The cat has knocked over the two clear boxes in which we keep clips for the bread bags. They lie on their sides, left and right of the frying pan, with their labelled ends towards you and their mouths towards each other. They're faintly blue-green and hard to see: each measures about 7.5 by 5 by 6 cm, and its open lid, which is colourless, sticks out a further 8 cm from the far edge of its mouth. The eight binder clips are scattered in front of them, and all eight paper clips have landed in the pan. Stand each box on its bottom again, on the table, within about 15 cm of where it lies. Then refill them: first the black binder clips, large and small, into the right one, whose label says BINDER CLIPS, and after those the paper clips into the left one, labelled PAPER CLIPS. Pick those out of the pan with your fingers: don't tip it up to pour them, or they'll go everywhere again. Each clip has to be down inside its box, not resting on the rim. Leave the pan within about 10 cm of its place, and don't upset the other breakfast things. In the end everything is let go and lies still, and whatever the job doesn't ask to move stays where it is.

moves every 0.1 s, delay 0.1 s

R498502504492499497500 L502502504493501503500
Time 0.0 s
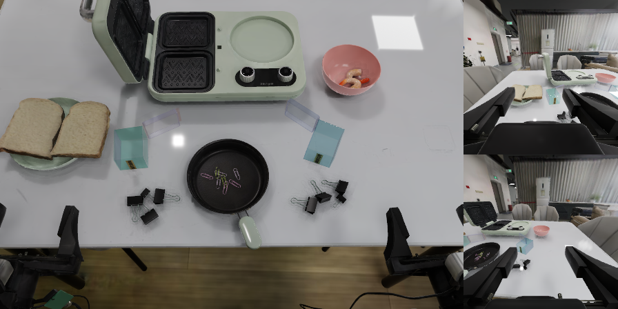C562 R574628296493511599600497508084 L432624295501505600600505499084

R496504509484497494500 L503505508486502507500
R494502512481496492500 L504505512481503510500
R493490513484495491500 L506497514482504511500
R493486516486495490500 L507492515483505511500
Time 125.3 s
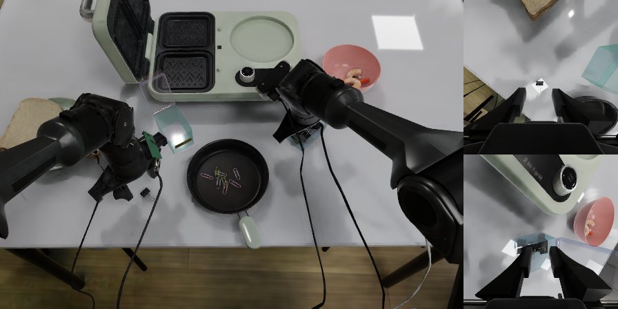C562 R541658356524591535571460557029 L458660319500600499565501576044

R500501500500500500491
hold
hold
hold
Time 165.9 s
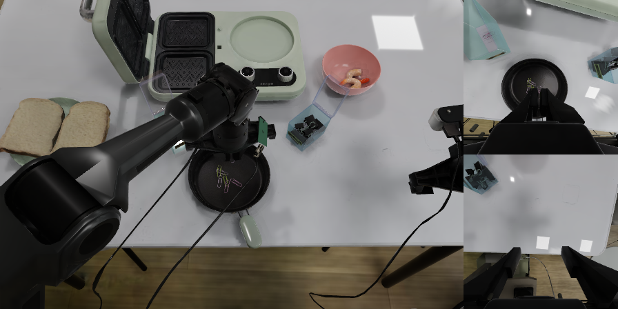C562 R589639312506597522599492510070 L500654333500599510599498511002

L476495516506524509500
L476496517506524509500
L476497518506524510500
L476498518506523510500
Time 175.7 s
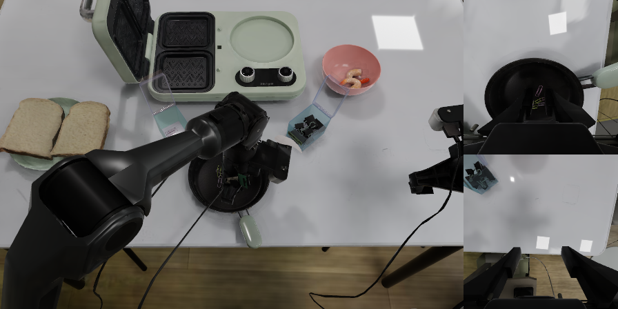C562 R589639312506597522599492510070 L504669325498600499475498403019

L499505498
L499504498
L500503498
L500502499
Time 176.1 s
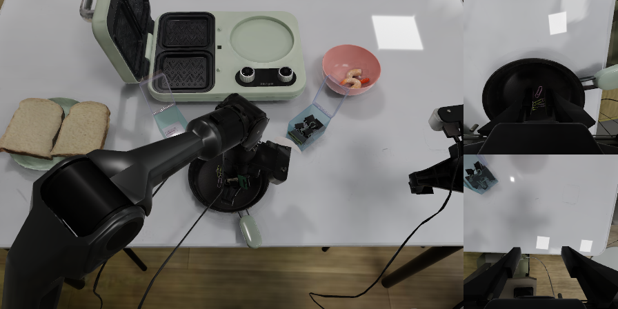C562 R589639312506597522599492510070 L504670325498600499476498403019

L500504500
L500507500
L499507500
L498507499
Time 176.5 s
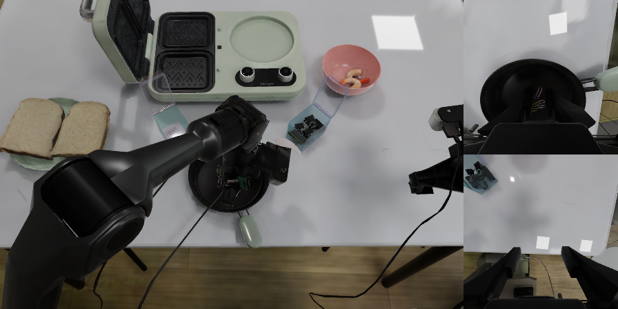C562 R589639312506597522599492510070 L504671325499600499476499403018

L497508497
L497508497
L497507497
L497507497498500501486
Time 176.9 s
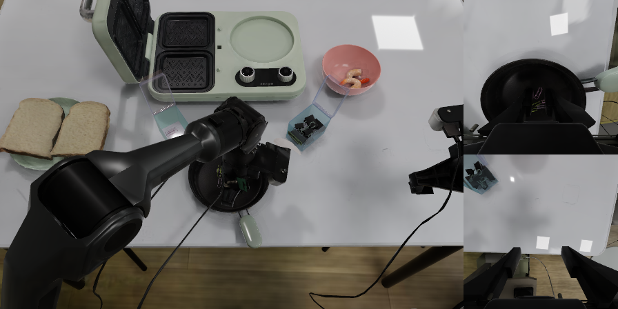C562 R589639312506597522599492510070 L504671325500600500476500403018

L497507497498500502486
L496507497
L496507497
L497507498
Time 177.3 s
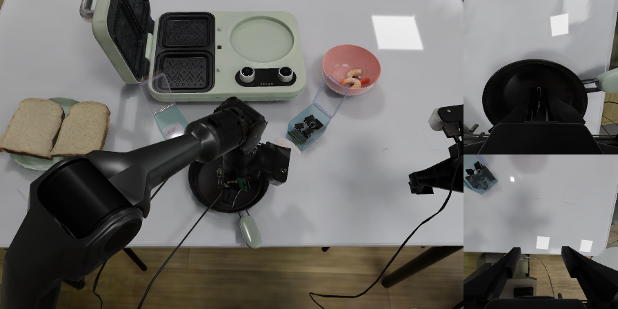C562 R589639312506597522599492510070 L505671325500600501476501403003

L497507498
L497507498
L497507498
L497507498
L497507498
L497507497
L497507498
L497507498
L497507498
L493485501500497501500
L490464504502495501500
L480459513506488502500
L474457523510483502500
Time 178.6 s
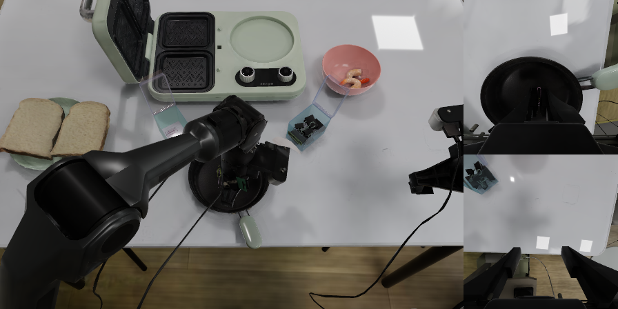C562 R589639312506597522599492510070 L503666324499600500481499402003

L479468524510486501500
L476473525511484502500
L473473527512482502500
L469470530514479502500
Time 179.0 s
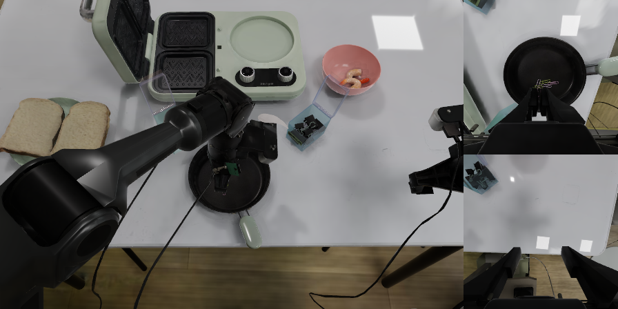C562 R589639312506597522599492510070 L496659331496600509500509400003

L465469532515478502500
L464472533515478502500
L463474533515477502500
L462480534515477502500
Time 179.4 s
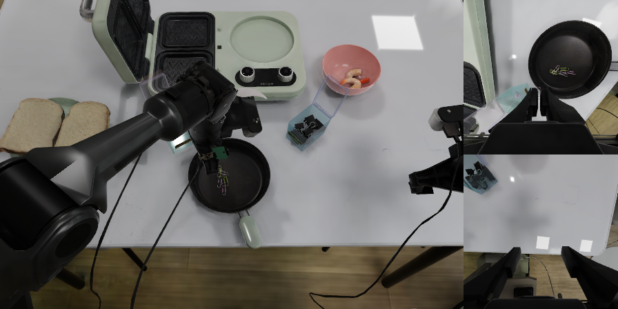C562 R589639312506597522599492510070 L486653339490598519524521405003

L462484536515477503500
L465490535515477504500
L468493534514477504500
L475495529511485503500
